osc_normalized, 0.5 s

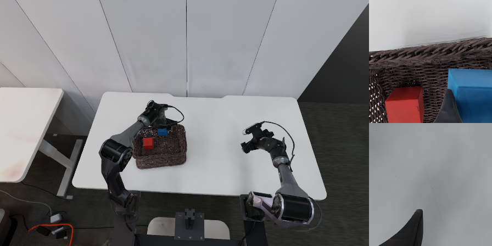R 286 -307 209, 55 12 -83, 47 -86 19, 98. L 355 151 198, 17 -1 -99, -1 -100 1, 49. Camera -182 9 1105, 53 3 -85, 2 -100 -1

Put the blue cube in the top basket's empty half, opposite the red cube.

[0.000, 0.000, 0.000, 0.000, 0.000, 0.000, -0.99, -0.164, -0.145, -0.180, -0.006, 0.045, -0.156, 0.85]
